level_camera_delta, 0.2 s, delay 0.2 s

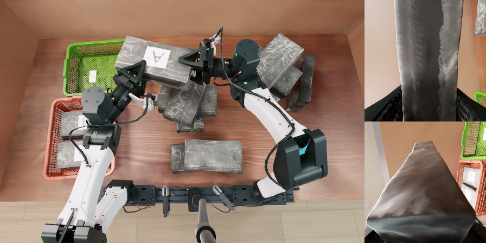R -11 563 358, -100 0 7, 0 100 0, 56. L -127 561 345, 54 4 84, -3 100 -3, 48. Camera 913, -2 95 31, 100 2 0

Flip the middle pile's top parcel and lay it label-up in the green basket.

R499502500500499500532 L500499499501500500455
